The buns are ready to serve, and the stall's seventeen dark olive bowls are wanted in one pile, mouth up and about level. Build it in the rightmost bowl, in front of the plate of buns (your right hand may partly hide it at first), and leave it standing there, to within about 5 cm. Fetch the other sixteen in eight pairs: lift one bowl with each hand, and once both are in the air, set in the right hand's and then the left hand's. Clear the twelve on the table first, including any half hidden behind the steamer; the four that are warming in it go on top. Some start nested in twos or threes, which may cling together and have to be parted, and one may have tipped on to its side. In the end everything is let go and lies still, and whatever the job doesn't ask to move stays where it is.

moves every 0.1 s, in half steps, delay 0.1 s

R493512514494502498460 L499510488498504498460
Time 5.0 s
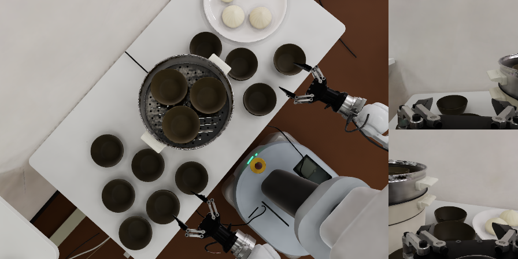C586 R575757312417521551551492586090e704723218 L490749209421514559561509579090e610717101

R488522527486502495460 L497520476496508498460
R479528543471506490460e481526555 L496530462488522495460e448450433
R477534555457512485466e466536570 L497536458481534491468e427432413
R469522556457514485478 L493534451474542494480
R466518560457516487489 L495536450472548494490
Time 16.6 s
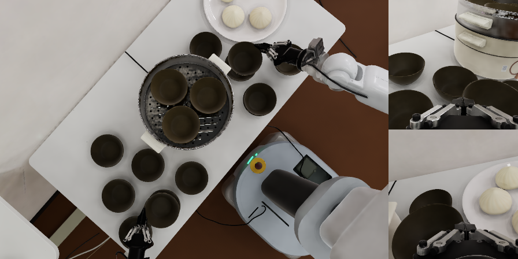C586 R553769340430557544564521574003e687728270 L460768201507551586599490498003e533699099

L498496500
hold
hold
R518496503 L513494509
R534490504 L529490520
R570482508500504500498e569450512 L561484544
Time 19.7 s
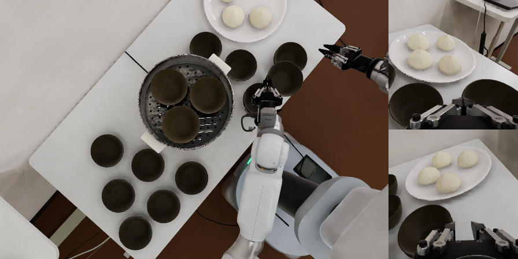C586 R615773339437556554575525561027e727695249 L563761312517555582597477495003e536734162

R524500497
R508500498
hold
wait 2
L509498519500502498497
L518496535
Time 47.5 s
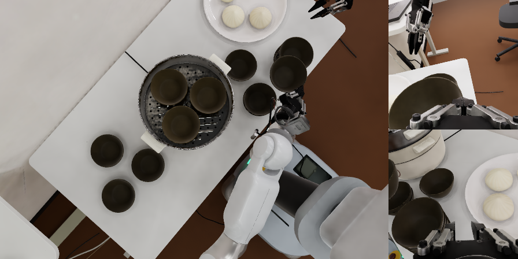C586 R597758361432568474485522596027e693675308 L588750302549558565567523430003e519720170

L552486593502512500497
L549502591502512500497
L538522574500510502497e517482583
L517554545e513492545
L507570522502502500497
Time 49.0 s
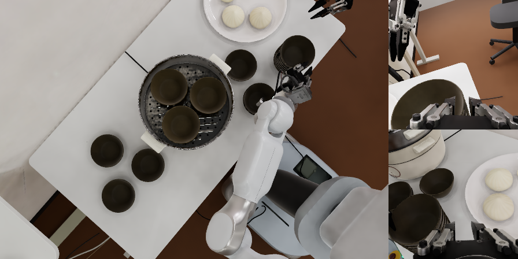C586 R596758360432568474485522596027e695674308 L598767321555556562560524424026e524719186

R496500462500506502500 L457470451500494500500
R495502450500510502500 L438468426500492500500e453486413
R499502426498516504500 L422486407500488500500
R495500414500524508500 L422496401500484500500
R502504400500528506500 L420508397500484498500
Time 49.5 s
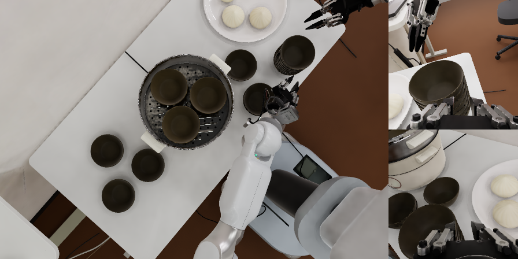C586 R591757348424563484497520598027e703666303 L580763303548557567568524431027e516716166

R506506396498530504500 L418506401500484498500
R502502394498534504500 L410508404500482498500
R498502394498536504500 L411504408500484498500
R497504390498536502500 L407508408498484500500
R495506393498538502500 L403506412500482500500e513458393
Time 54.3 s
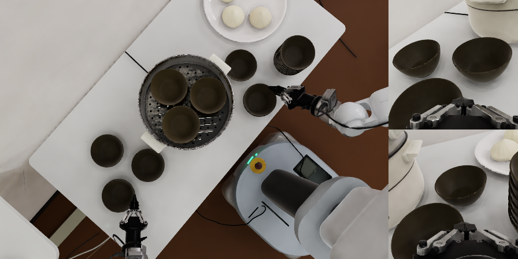C586 R568785307430557544564522573003e694696299 L448789209492557582597522494003e519694109

R498486502 L498486500
R498472502 L498470500
R498442502 L498440500
R500422502e524464503 L498420500
R500426504e522468501 L498428502
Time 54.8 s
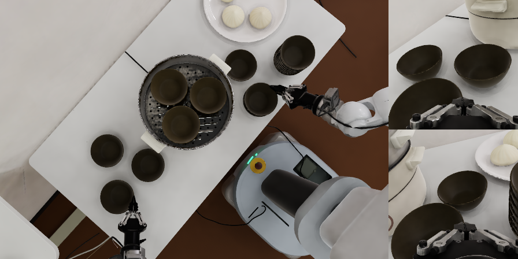C586 R567776307431557544565522573003e695693300 L448779209492558581598522495003e519690106

R502446502 L502448504
R504476500 L504474504
R502490502 L500488502
hold
hold
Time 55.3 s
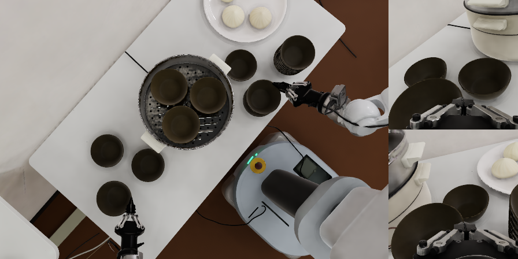C586 R568770307431557544565522573003e698689300 L448773209492558581597522494003e519684103

hold
hold
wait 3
R505486508 L518496505
R513476517 L534494508
R528450538502502500498 L573490518500504500497
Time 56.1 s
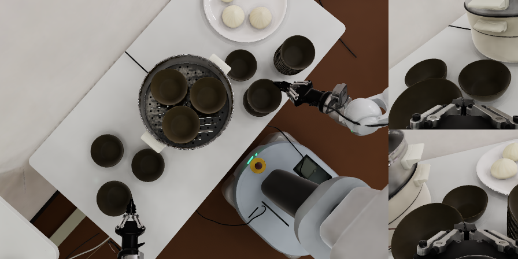C586 R569767308430557544565522573003e700684301 L450772210491557581597522495003e520681101

R541434553500504500498 L601486526500506500497
R554418569502508500498 L626482534500512498497
R565414582504510498498 L638480535500516498497
R575424589502512498498 L640480533500518498497
R582436597502514498498 L640482531500520498497
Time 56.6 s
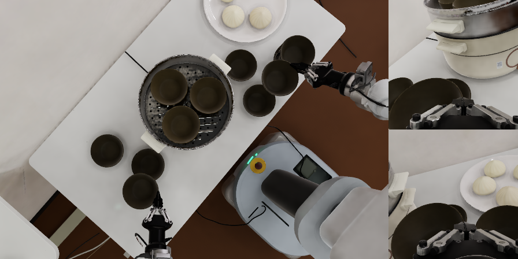C586 R581750323433558547569525568003e707662300 L478766217498557582596523486003e522670096

R584462597504514498498 L639484529500520498497
R582482595504514498498 L639484527500520498497
R568516572502512496498 L639482527500520500497
R551534553502508496498 L637482526500518500497
R527562522 L636480530500518498497
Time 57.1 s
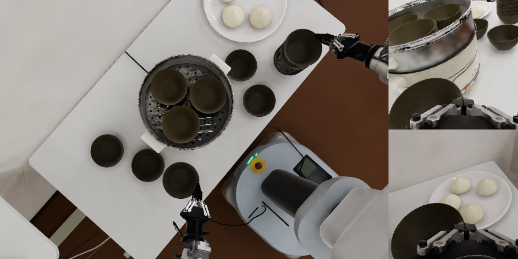C586 R597747342438557554575524561003e711646296 L511762224511558581593523471003e522664095

R513580509 L636480534500518498497
R502580494 L631478548502520498497
R500566494 L631476556502520498497
R500544496 L618472569502520500497
R502532498 L611468581504522498497e509618523
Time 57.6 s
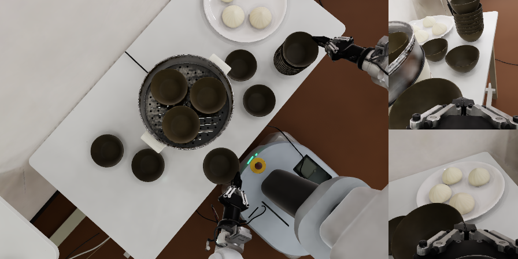C586 R599761343439557554576523561003e710654299 L543758235524559577587522455003e523675098

R502520498 L600466594504520498497e512642541
R502514498 L588470600504518500497
R500508498498500500526 L582468607506520500497
R502508498498500500526 L575472611504518500497
R510498493500500500520 L567478614502516500497
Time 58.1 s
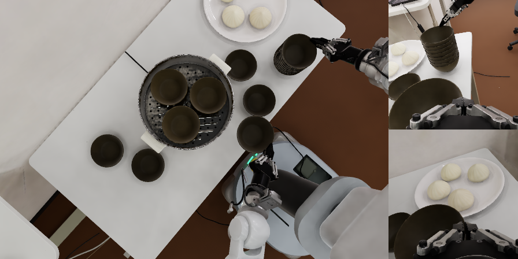C586 R598763343438557554576524561022e709654299 L565752260538558572577523441003e523705116

R519488487500500498506 L565478616502518500497
R544472477 L559480616502516500497
R562460476 L557482618502514502497
R581464485 L553484609500514502497
R589470493e489396481 L550482601500512500497
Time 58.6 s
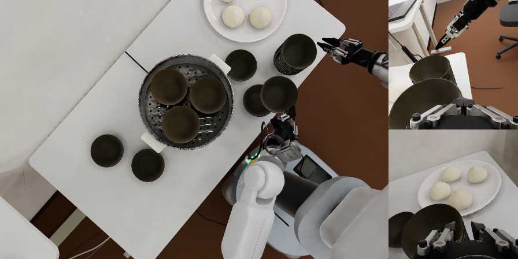C586 R608755338437557554575525561027e710643296 L582746289548557566568523430003e521721149

R574482501e487422487 L532486574500508502497
R556494501 L521492549
R530500500 L509498525
R516504501 L505502508
R506504498
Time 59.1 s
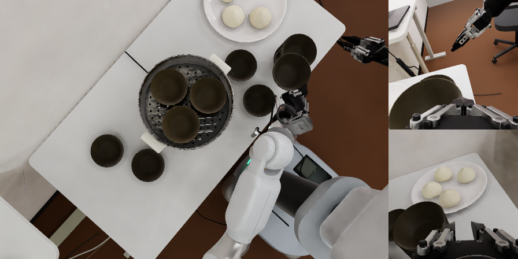C586 R618752339439558554576524561027e709630293 L587744300550558565565524428003e521723166

R504504500
R504504500
R504504498
R504504498
hold
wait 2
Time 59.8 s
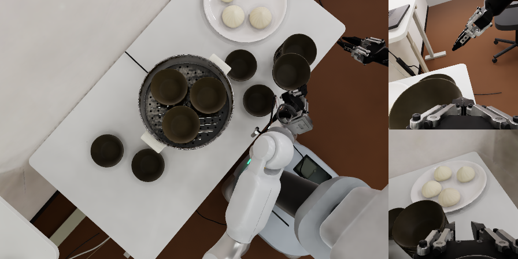C586 R619752338439558554576523561027e709632294 L587744300550558565565524428003e522723169

R493508486 L509494517500504500497
R486514471 L518490533500506500497
R462532434500496502500 L534486566502508500497
R449544411500492502500 L547488587502510498497
R431556390496488504500 L543504585500510498497
R421558389498486504500 L532524570500506500497e512480573
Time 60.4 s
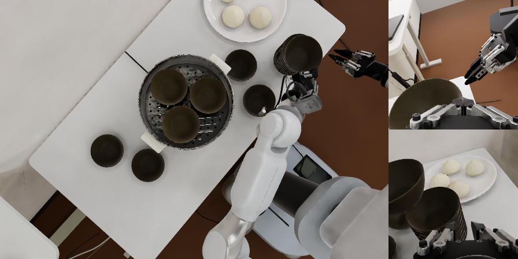C586 R611760325437557553573520565027e709645297 L597741316556556561559525423003e525722183

R408560392496486502500 L514556541e506490534
R402558396496486502500 L503574516
R401548408498488504500 L498578502
R407544418496490504500 L500566498
R430532438496494504500 L500546498
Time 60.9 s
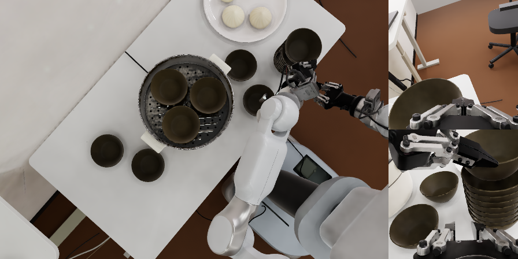C586 R590774302432558545565520573027e707673298 L599756322556556561559525423003e527721189

R448520459 L498532498e494494500
R473510478 L500516500e490488503
R487502491 L496510498
L496504498500500500525
L496502498500500500525
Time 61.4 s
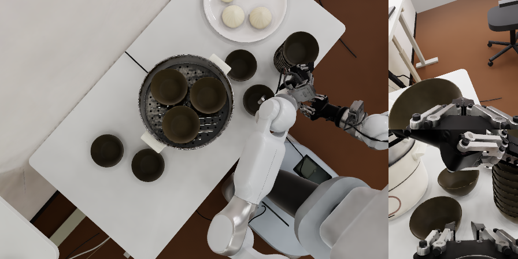C586 R584776297431557544564522573027e704685297 L599760322556556561558525423007e526721188

L489492489500500500519
L479480481498500500505e473482484
L457474455500494500500e459482449
L438472434502490500500
L427492409500486498500
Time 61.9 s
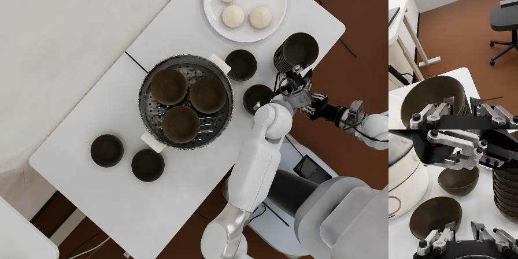C586 R583776297431557544564522573027e704685297 L591756313554556563561525425027e521719179

L422502405502482498500
L418516403500480498500
L418514407500480498500
L413512409500480498500
L411514410498478498500
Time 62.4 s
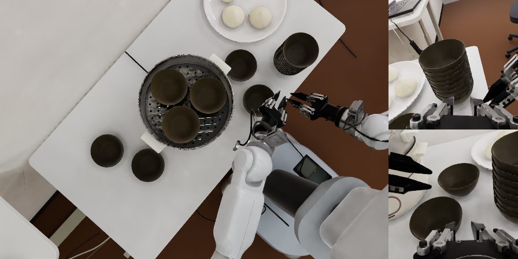C586 R583776297431557544564522573027e704685297 L568759290542555572574525438027e516715148

L409514412498478498500
L409514410498478498500
L407518410498476500500e521460391
L409520410498476500500e524456399
L409520410498478500500
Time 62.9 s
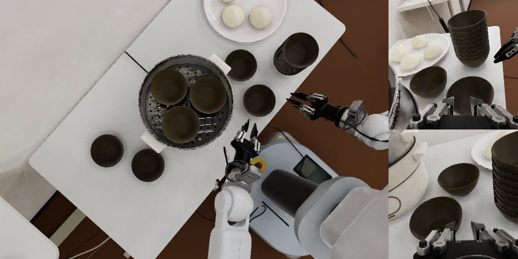C586 R583776297431557544564522573027e704685297 L544763268527555579586524454027e518704120

L403520412498478500500
L401522416498476498500
L399524416496476498500
L395526417496478500500
L393524421496478502500e514452461
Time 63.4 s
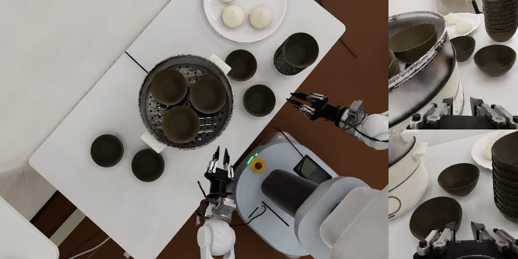C586 R583776297431557544564522573027e704685297 L519768247511555583593523472027e521690104

L390524423496476500500e514460467
L388522425498476500500
L387524423498476500500
L387526423496478500500
L394524429496484500500
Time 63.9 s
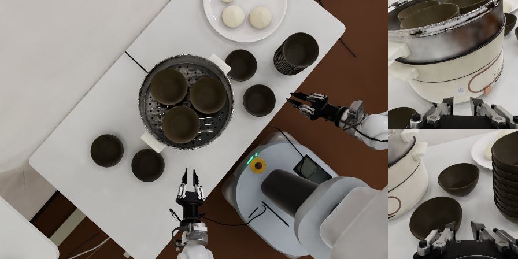C586 R583776297431557544564522573027e704685297 L492773229495556582597522491027e523680098

L402520436498488500500
L425514451498492500500
L448512463
L473504482
L486500493
